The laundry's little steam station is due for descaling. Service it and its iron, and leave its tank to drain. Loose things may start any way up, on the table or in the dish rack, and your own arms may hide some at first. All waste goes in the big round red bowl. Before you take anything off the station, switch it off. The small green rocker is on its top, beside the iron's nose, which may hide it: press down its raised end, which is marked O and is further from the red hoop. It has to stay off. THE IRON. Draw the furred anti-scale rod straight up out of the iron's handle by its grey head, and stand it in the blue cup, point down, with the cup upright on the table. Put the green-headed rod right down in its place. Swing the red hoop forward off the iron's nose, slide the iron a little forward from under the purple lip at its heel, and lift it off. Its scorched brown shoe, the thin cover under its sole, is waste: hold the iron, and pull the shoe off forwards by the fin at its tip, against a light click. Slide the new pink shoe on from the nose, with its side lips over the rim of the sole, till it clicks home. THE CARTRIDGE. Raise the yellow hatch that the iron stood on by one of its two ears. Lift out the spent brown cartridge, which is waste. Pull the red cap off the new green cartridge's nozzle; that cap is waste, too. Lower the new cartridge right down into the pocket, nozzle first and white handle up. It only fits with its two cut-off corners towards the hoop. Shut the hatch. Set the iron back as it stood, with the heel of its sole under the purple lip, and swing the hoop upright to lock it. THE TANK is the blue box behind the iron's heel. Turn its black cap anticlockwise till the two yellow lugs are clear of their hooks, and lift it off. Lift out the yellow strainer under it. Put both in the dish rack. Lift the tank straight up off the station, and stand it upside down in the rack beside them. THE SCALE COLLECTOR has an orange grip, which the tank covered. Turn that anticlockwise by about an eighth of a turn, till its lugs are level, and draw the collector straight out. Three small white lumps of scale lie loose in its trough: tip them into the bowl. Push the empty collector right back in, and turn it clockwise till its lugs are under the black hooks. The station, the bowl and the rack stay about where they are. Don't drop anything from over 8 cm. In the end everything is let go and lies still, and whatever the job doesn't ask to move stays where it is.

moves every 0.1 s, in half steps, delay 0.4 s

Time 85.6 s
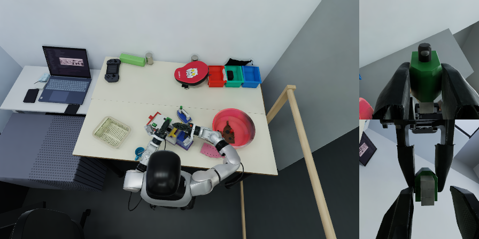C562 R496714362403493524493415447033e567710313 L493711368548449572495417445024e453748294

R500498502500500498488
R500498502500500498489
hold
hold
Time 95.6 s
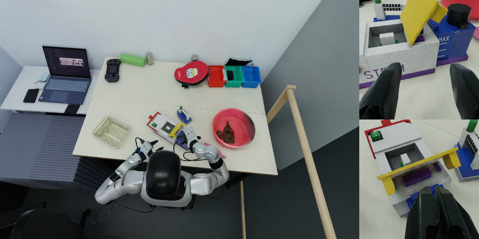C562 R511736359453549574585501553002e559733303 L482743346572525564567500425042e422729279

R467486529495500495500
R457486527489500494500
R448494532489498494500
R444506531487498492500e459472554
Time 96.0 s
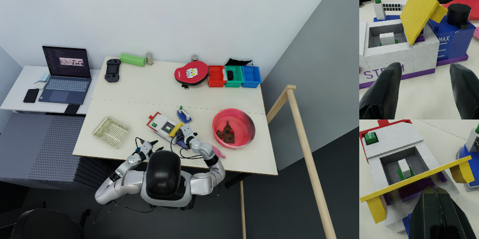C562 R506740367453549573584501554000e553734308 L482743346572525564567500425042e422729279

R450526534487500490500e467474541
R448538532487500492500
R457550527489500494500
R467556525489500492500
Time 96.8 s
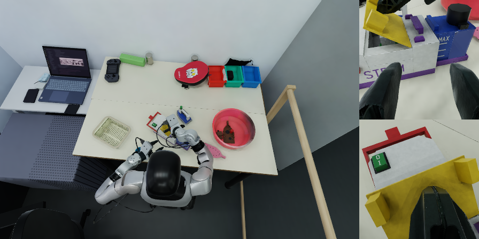C562 R490744377456560566584502554000e541729322 L482743346572525564567500425042e422729279

hold
hold
hold
R500486498
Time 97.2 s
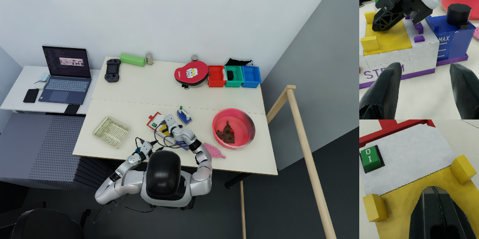C562 R488750379457563565584502554000e539729323 L482743346572525564567500425042e422729279

R500470498
R510452487500500500540
R513434480502500502540
R523422494506494503540
R532418513506492499540
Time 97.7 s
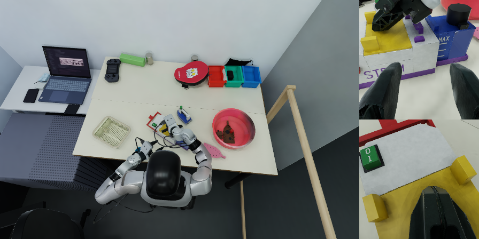C562 R488750379458565564584501554000e538729323 L482743346572525564567500425042e422729279

R562408533507484493539
R580404533504476488524e578384519
R615426517498468477508e605368493
R624454496493460468500
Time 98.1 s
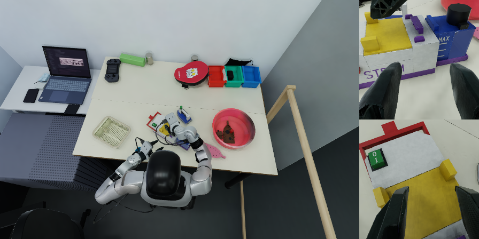C562 R492741377459565564584498555050e540725325 L482743346572525564567500425042e422729279

R614510458480456464500
R609544439472458459500
R600572421466466460500
R585580417466470462500
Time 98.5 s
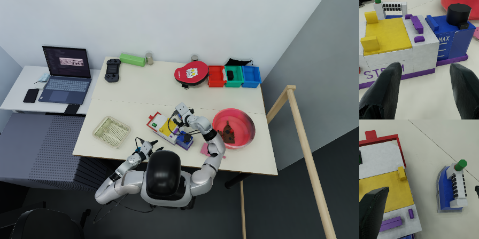C562 R509726382457568559574489567080e553706327 L482743346572525564567500425042e422729279

R577588413467478468500
R573594413468484470500
R556594418474488475500
R545590426479492480500
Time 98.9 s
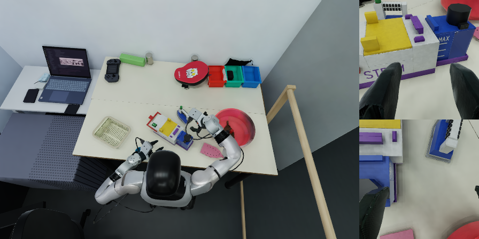C562 R530734371465587536555487583080e565695317 L482743346572525564567500425042e422729279

R529566448486494486500
R524544467493498491500
R514518490
R508504501
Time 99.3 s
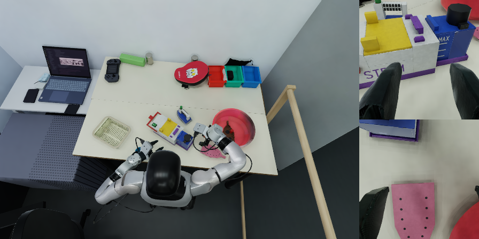C562 R542751354479597513545498589080e569696311 L482743346572525564567500425042e422729279

R505496509
R505494509
R503494509
R505494509
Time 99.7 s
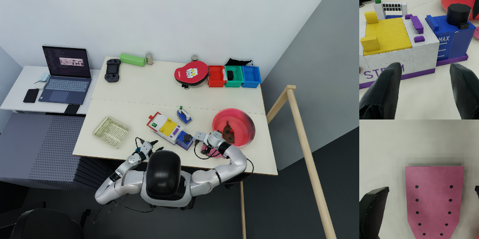C562 R545760347483598506543502590080e571699309 L482743346572525564567500425042e422729279

R503494509
R501496506
R501498504
hold
hold
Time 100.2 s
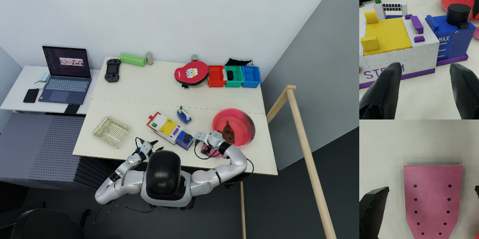C562 R545760347484598507543501590080e571699309 L482743346572525564567500425042e422729279

hold
hold
R500512500
R500524502
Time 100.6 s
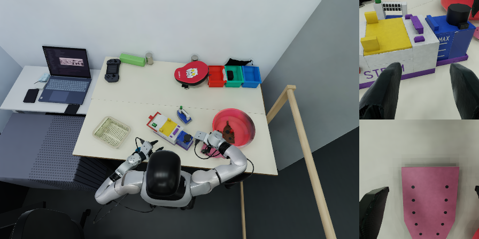C562 R545759348483598508543500590080e571699309 L482743346572525564567500425042e422729279

R497538504500502498500
R493544505
R493542503
R495538503
R498522502500500500474
R498512500500498500474
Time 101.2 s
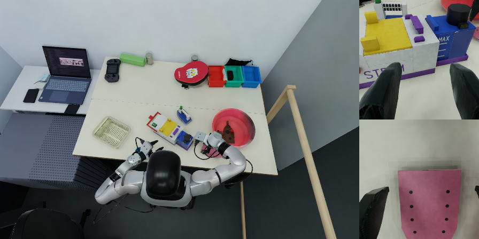C562 R545764348484598509544499590080e570701309 L482743346572525564567500425042e422729279

R498504498500498500485
R499502496498498500487
R500502498498500500487
R501504496498500500487
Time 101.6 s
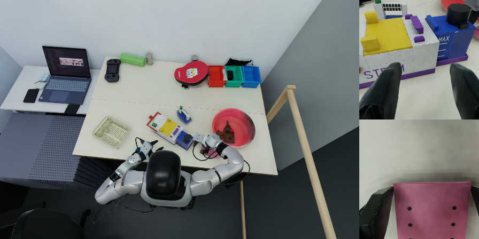C562 R544769349484598509545499589069e569704311 L482743346572525564567500425042e422729279

R498502498
R498502498
hold
hold
hold
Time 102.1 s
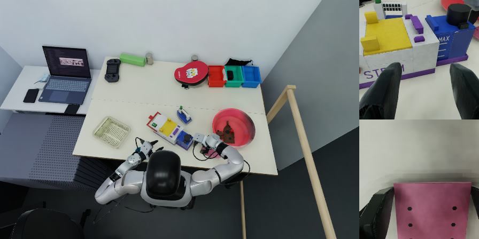C562 R544769349484598509544499590069e569704311 L482743346572525564567500425042e422729279

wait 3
R498482498 L496492501493506491492
R500464498 L493484503487510482492
R496430499501502504490 L484466510476522462495
R491406505505502509490 L479454515466530446500
R474390510509512532490 L470444519459536432500
R455386515513520555490 L468438521456536426500
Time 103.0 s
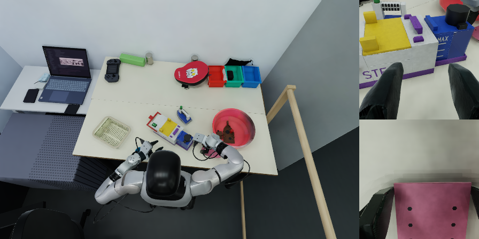C562 R545768349485599508544499590068e569703311 L481743346574525563565497424037e421728280

R440384522518528574490 L465438518452538425500
R428384529523530583490 L465438516450540425500
R428384533524534587490 L465444516449540427500
R427380537526534589490 L465446516451538429500
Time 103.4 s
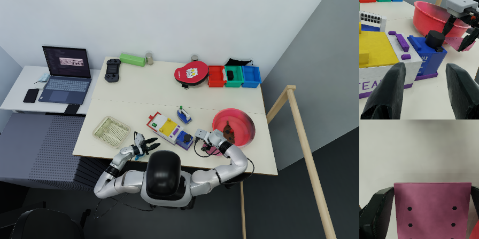C562 R543754349476597511549502587069e571697307 L479735348590508543543464417035e420727286

R429380537528536590490 L471458513462528445500
R431382537528536588490 L476468510472520459500
R434384534528536588490 L485482506484510477500
R434386532528536588490e507534481 L491488505494504489500
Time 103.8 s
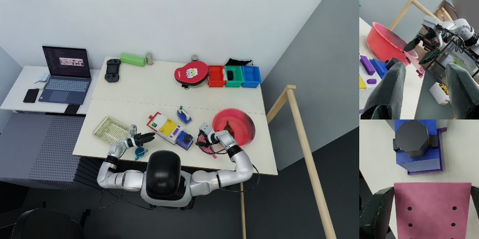C562 R532736352436571529561524575069e574694298 L474723351594471519493431428035e421728298

R440392531528536588490e506590487 L493490503
R442382531532536586490 L495490503
R448382530535538583490 L495490503
R453396525529538580490 L495490503
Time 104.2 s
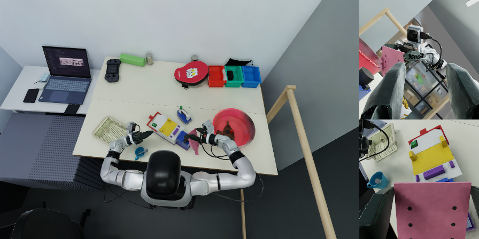C562 R522724356420535549560545566069e575696293 L472720352590459516476425439035e423728303

R457424517524536577490e415648535 L495492503
R457440513521534570490e389634536 L498494502
R470456507518526550490 L498496502
R481472505515522531490
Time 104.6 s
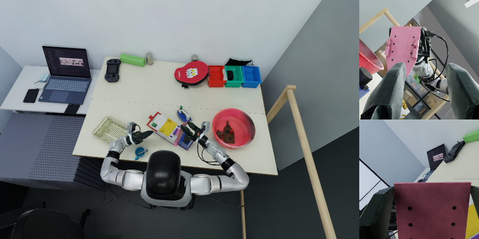C562 R510706362432479570541568560069e570719294 L471719352589458515475425439035e423728303

R490484498510512514490 Le506508501
R495486493507504505490 Le506510499
R499488492506500499490
R497488491 L500506500
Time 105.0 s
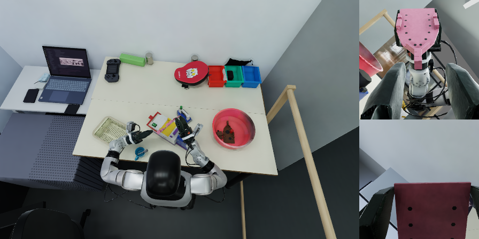C562 R504699365458453578526576560069e556737299 L471719352589457515475425439035e423728303

R497486491506498503490 L500506500
R497486491506498501490 L500504500
R497488491
R497492493
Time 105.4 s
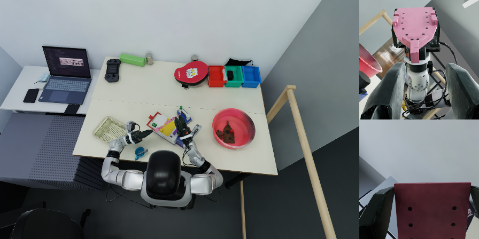C562 R504699365461452578526576560069e552739300 L471718353589457515474426438035e423729303

R499496496
hold
hold
hold
